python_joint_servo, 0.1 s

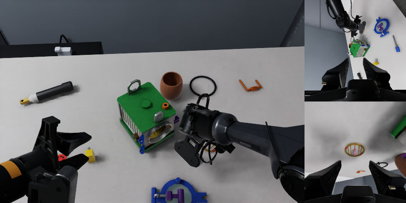R joints 43 111 -65 -36 52 -70, 346 -177 63, 31 -39 -87, 79 61 1, 81. L joints -34 51 -43 -27 38 111, 217 134 268, 60 -59 -54, -51 24 -83, 40. Camera -8 16 719, 59 -4 -81, -6 -100 0
right.servo_j([0.748, 1.936, -1.136, -0.620, 0.915, -1.216])
right.gripper.move(0.081)
left.servo_j([-0.600, 0.883, -0.758, -0.467, 0.662, 1.939])
left.gripper.move(0.040)

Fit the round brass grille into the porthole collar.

right.servo_j([0.749, 1.936, -1.136, -0.620, 0.916, -1.215])
left.gripper.move(0.041)
